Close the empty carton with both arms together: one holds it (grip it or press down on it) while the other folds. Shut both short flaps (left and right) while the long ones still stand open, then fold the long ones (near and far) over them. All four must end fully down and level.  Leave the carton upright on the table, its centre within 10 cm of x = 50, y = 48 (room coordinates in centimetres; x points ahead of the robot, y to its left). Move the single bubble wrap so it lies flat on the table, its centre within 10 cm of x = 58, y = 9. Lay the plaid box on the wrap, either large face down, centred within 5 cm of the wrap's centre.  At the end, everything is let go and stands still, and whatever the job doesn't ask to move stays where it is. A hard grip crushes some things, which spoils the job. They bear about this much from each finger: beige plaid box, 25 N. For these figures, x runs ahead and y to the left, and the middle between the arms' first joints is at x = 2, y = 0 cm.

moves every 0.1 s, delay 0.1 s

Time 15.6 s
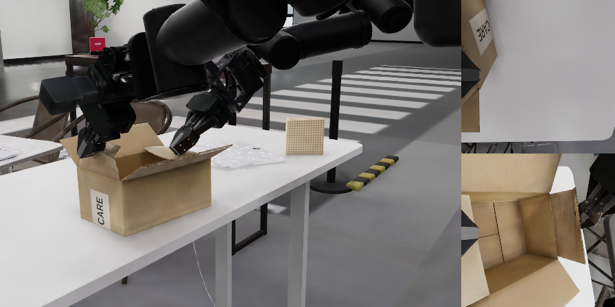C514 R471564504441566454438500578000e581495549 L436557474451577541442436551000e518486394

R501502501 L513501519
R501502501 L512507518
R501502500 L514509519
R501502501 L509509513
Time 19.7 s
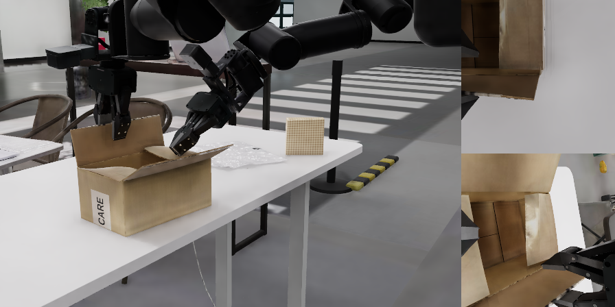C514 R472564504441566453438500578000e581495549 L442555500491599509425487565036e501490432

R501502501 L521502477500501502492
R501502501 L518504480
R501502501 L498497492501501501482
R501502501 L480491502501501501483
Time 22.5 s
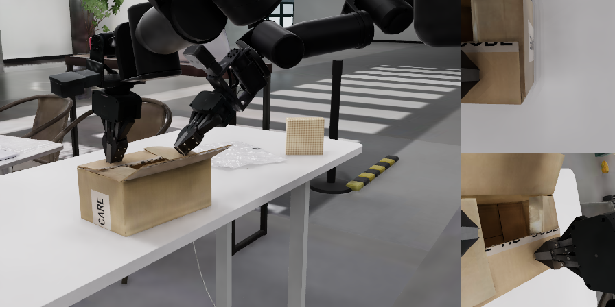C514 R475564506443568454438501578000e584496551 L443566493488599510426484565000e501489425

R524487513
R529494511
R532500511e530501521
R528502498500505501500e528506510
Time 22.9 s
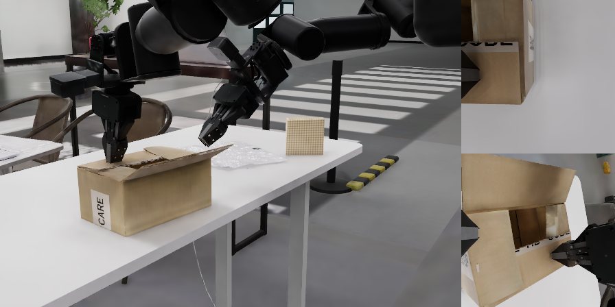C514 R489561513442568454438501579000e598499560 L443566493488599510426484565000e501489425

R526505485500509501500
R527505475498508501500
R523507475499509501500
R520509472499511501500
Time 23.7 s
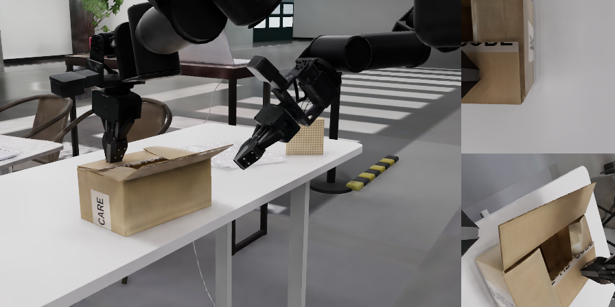C514 R502570498434568469458500591000e611507550 L443566493488599510426484565000e501489425

R476497477
R474487481 Le497496498
R474474494 Le496496498
R477466506
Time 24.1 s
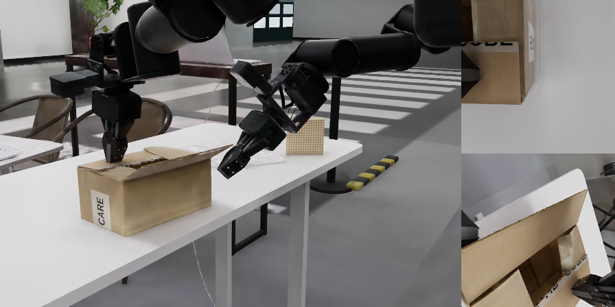C514 R495570489434569469457500591000e603507544 L443566493488599510425484565000e500488425

R474465516499501503500e482490516
R472467517499501503500e479488518
R470477524
R469484525
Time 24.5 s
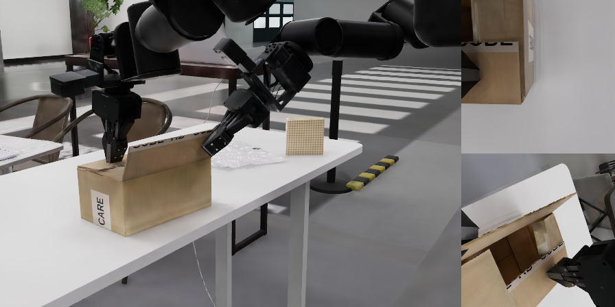C514 R487560494434568468458501591000e596504547 L443566493488599510426484565000e500488425

R478489517
R480494513
R480500512
R480501515e484489507
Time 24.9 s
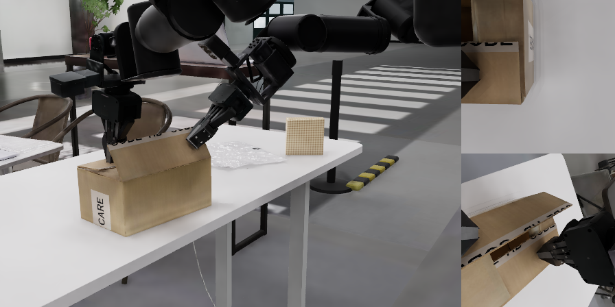C514 R479560500434568469458501591000e591501550 L443566493488599510426484565000e500488425

R486498510e488491508
R488499508
R490503505
R491503503
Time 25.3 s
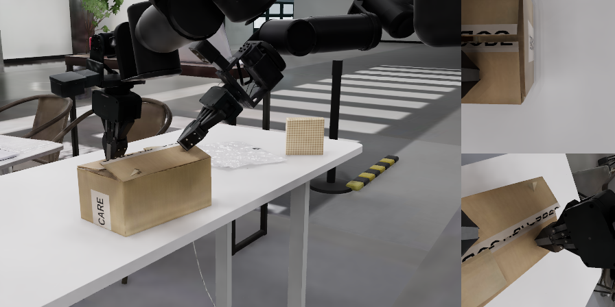C514 R475562504433568469458501591000e587498551 L443566493488599510426484565000e500488425

R492500501
R492499501
R492500500e492494503
R493501500e491493503
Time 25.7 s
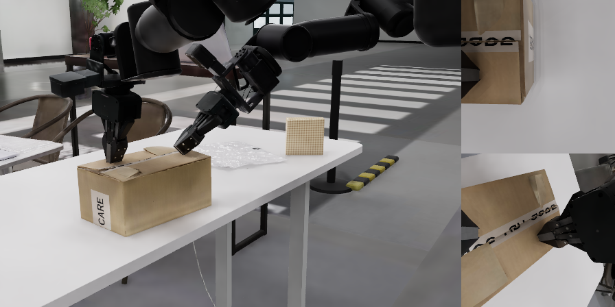C514 R473564505433568469459501591000e585497550 L443566493488599510426484565000e500488425

R494502502
R496502502
R499501501
hold
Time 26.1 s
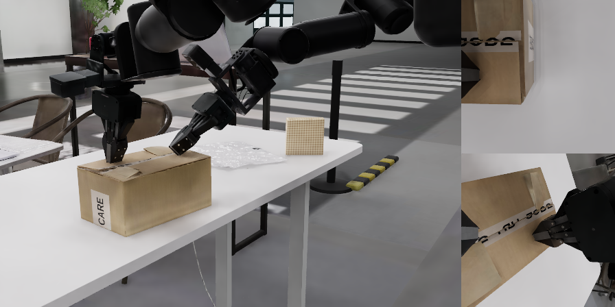C514 R471564505432567469458501591000e584496551 L443566493488599510426484565000e500488424

R500501501
R500501501
R501501502
R501501501
R500501501
R500501502
R510491507500500500514 L503495501
R519480512500501500505 L505490502
R520472513 L504485504
R517477518499505501506 L508485509501501501514
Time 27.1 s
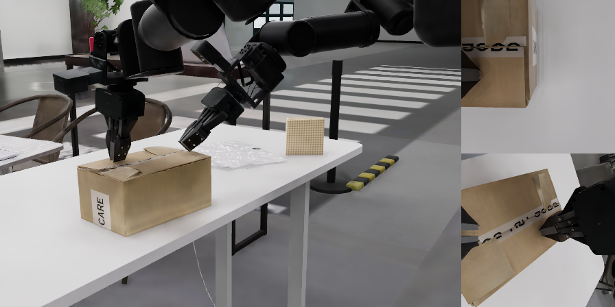C514 R477561509433568470459500591004e588497556 L445564493489599509425486565000e500488424

R517487527499510500510 L513487514502501502510
R515493526499510500508 L514490515502500502507
R513496525499510500516 L520494519502500501521
R512497527499512500515 L526496524502501502520
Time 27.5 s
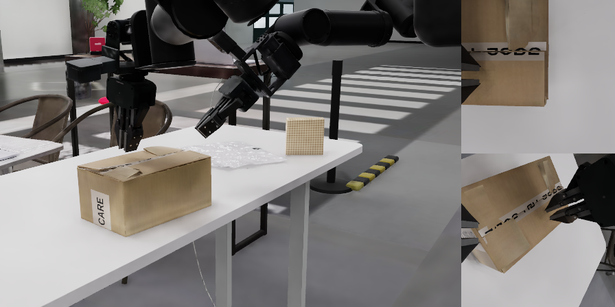C514 R485557520431569480472501596016e598498562 L451560498487599510425484564016e501489424

R514498530499513500510 L530498527502502502514
R508497517499507500500e511500506 L519498518
R507498517499507500514e510499506 L518498517502501501522
R508496525500510500514 L522497521502500502521
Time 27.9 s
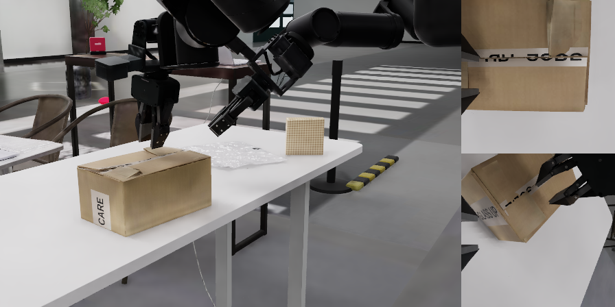C514 R490558529430570489486501599030e605500564 L459560505485598511426481564036e503492427

R513497531499512500510 L532498528503501502514
R507497518499508501500 L520497518503501501500e500501508
R507497518499508500514 L519498517502501501521e499500509
R510496524499511500514 L518495521502500503520
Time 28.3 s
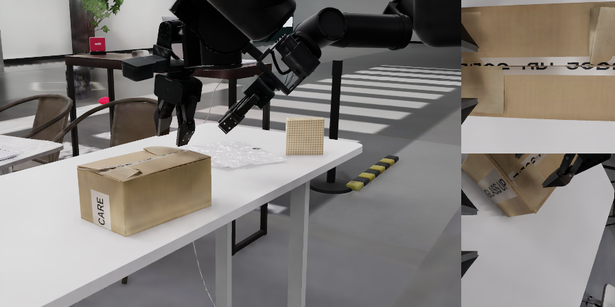C514 R494559538430572498498501600041e610500565 L468560512485598513426480564053e505494430

R513498532500513500509 L529497528503501502513
R508498518499507500500 L519497518
R507497518499507500515 L515506516501501501506
R510497527499511500515 L514514518501500501506
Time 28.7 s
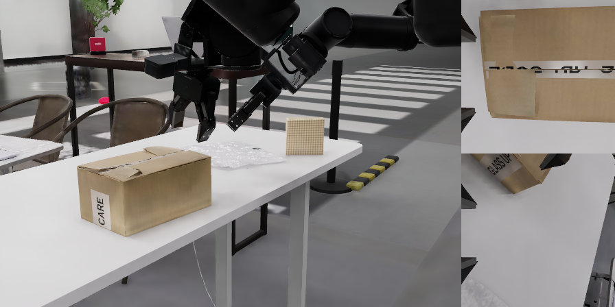C514 R499560548432573507512501599054e616501565 L476560519483597515427477564070e507496436

R513498532500513500510 L518518521
R514498532500513500516e516504493 L509523511
R514498531499513500515e515505493 L502529504e508505506
R514499530499513500510 L499531499
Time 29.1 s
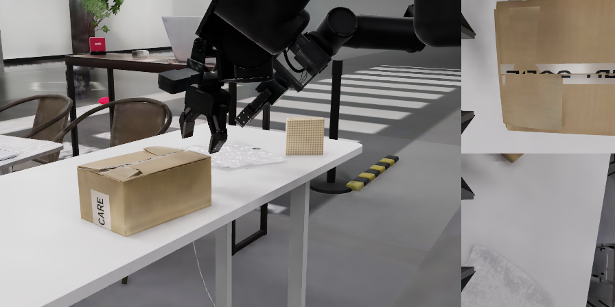C514 R506561562437575520531501595077e621502564 L481571524483597516427477564075e511500441

R513498530499513500516 L495519496
R514498533499514500514 L491508492
R513498532500513500510 L487503491
R514499532500513500516 L483501487
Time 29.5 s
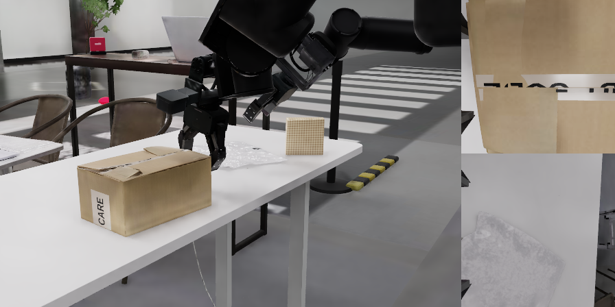C514 R512561573442576530546501589092e625503562 L480577522483597515427477564075e512500440

R515499533500513500514 L480499485
R514499533500513499510 L478497484
R507498519500508500500 L475497482
R499496506499503502500 L472497478
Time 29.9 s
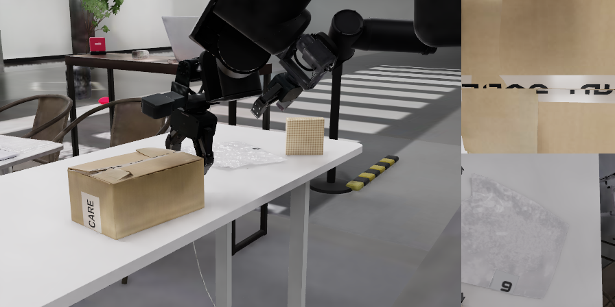C514 R518563585450577539560499580106e628503562 L474578516483597515427478564075e510499436

R497496500 L477497483
R496496501 L477497483e499497487
R496496500 L475497480e498496485
R496496500 L477498481
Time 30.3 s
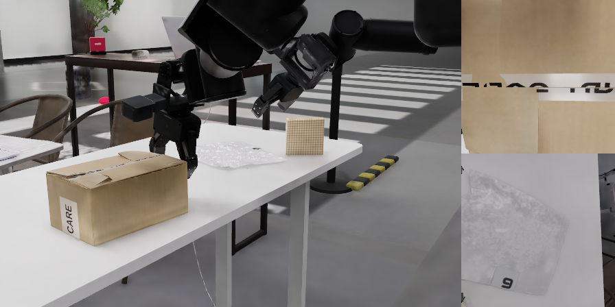C514 R518563586450577539561500579106e628503562 L465578507483597516427477565075e508497429

R497496501 L477498482
R498497501 L474497480
R499498500 L476497482
L478496483
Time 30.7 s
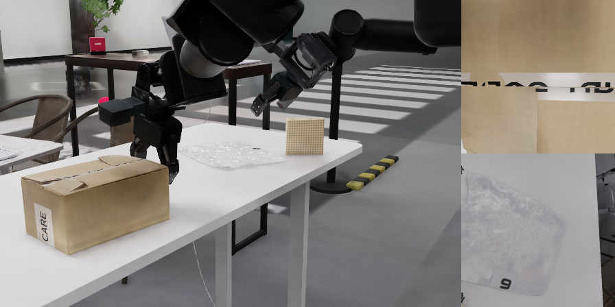C514 R518562586449577539561500579106e628503562 L458578500483597515427477564075e507495425

L479497485
L476497482
L484496491
L487495494
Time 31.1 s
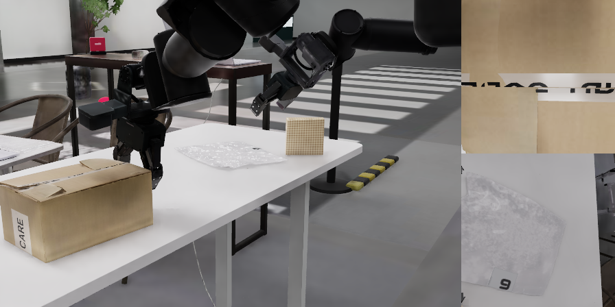C514 R518562586449577539561501579106e628503562 L452578494483597515427478564075e505492422

L487496494
L485496492
L487496494
L489496495
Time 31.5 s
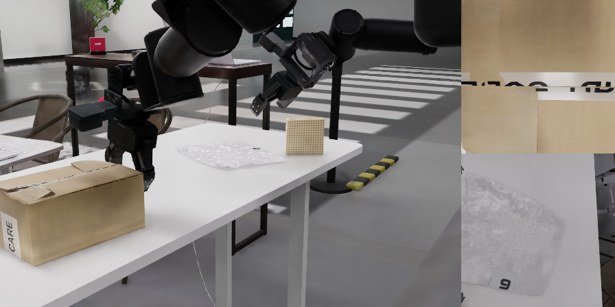C514 R518562586449577539561501579106e628503562 L448578491483597515427478564075e504491421

L489496496
L489496496
L489496496e501501498
L491496497e502501498
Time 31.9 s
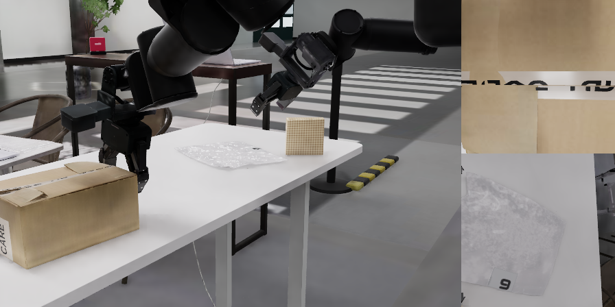C514 R518562586449577539561501579106e628503562 L446578489483597515427477564075e504490420

L496498499
L498498502
L497497502
L497497502
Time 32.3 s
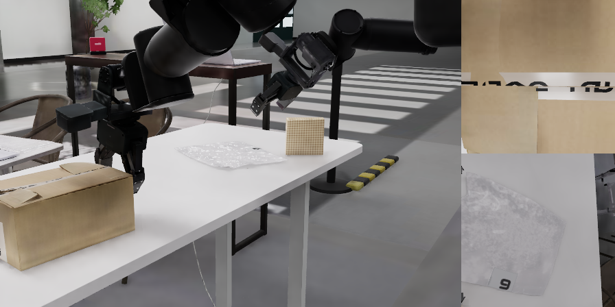C514 R518562586449577539561501579106e628503562 L445578488483597515427477564075e504491420

L497497502
L498497502
L498498502
L499498501
hold
